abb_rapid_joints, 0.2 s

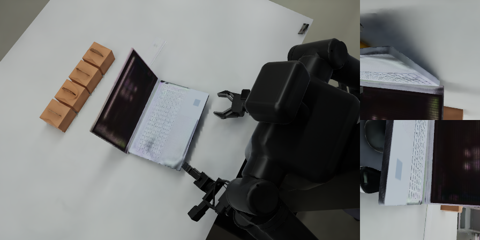R joints 49 -21 19 -114 -1 -12 -12, 225 -129 49, 90 26 -36, 28 -96 0, 79. L joints 69 14 -1 -139 103 3 7, 192 181 103, 82 -26 -51, 54 7 84, 63. Camera 135 360 1325, 14 -26 -95, -87 -48 0
T_ROB_R: MoveAbsJ [49.2,-20.8,18.7,-114.2,-1.4,-11.9,-11.8], vmax, fine, tool0;
T_ROB_R: g_MoveTo 79.3;
T_ROB_L: MoveAbsJ [69.0,13.6,-0.7,-139.3,103.4,2.9,7.1], vmax, fine, tool0;
T_ROB_L: g_MoveTo 63.0;

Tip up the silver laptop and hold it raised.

T_ROB_R: MoveAbsJ [49.2,-20.9,18.8,-114.1,-1.5,-12.0,-11.8], vmax, fine, tool0;
T_ROB_R: g_MoveTo 78.4;
T_ROB_L: MoveAbsJ [66.6,13.3,-1.4,-138.0,103.2,2.7,8.2], vmax, fine, tool0;
T_ROB_L: g_MoveTo 62.2;
